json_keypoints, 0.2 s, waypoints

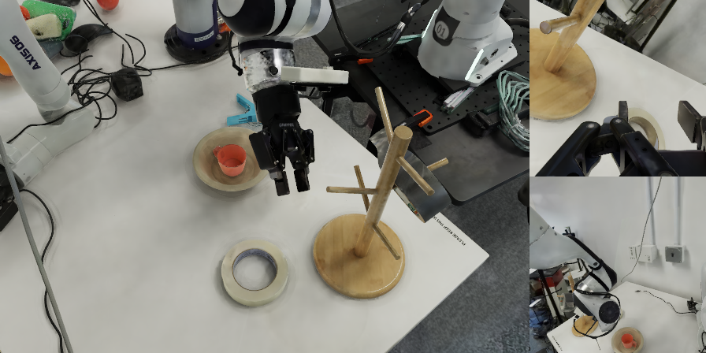R 515 188 153, 22 83 -52, 81 14 57, 51. Camera 761 551 823, -26 -50 -83, -88 47 0
{"arm": {"points": [488.9, 88.4, 215.2, 486.3, 182.5, 132.9, 543.6, 192.8, 173.3]}}

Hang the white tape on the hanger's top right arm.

{"arm": {"points": [537.5, 100.3, 214.5, 520.0, 181.8, 121.1, 573.2, 207.6, 160.8]}}
